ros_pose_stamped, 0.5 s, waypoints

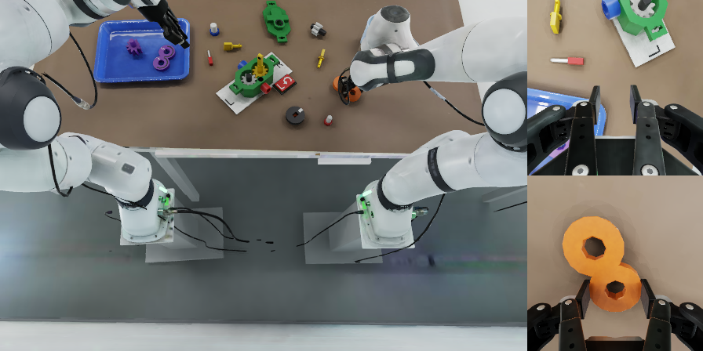R 345 -298 29, -2 4 -100, 33 -94 -4, 58. L 409 252 191, -5 -42 -91, -95 -26 18, 33. Camera -281 14 1001, 31 -1 -95, 1 -100 1
right_pose: {position: {x: 0.3447, y: -0.2983, z: 0.0288}, orientation: {x: -0.985, y: -0.170, z: 0.004, w: 0.020}}
right_gripper: {position: 0.0583}
left_pose: {position: {x: 0.4094, y: 0.2519, z: 0.1910}, orientation: {x: 0.787, y: -0.578, z: 0.104, w: 0.189}}
left_gripper: {position: 0.0333}

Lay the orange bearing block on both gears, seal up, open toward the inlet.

right_pose: {position: {x: 0.3509, y: -0.1978, z: 0.1052}, orientation: {x: -0.935, y: -0.160, z: 0.151, w: 0.279}}
right_gripper: {position: 0.0189}
left_pose: {position: {x: 0.4096, y: 0.2520, z: 0.1910}, orientation: {x: 0.788, y: -0.577, z: 0.104, w: 0.189}}
left_gripper: {position: 0.0329}
